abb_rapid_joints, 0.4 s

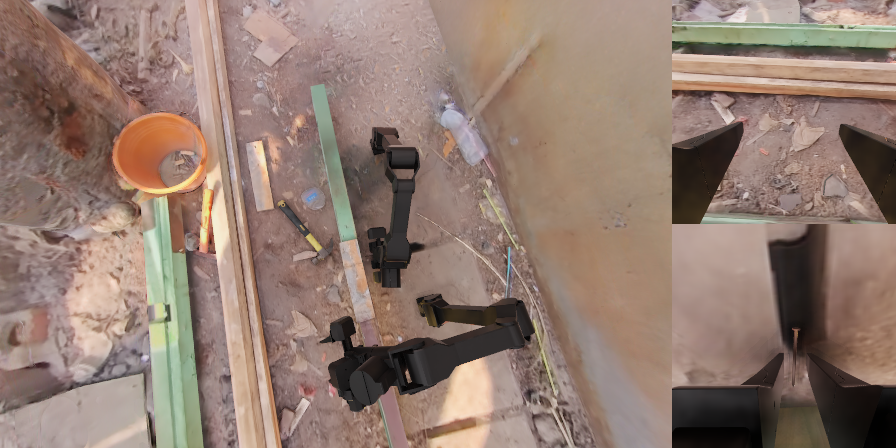R joints 75 131 97 -57 8 -97, 137 95 -3, 14 -4 -99, 14 99 -3, 20. L joints 1 70 74 -43 0 1, 355 317 280, 76 1 -64, 1 -100 -1, 86. Camera 285 110 957, -4 -17 -98, -97 25 0
T_ROB_R: MoveAbsJ [74.8,130.5,96.8,-56.9,8.4,-97.5], vmax, fine, tool0;
T_ROB_R: g_MoveTo 19.8;
T_ROB_L: MoveAbsJ [0.9,70.3,73.5,-43.5,0.0,0.7], vmax, fine, tool0;
T_ROB_L: g_MoveTo 86.0;

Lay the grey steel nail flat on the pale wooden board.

T_ROB_R: MoveAbsJ [74.8,130.3,96.1,-56.2,8.4,-97.5], vmax, fine, tool0;
T_ROB_R: g_MoveTo 10.0;
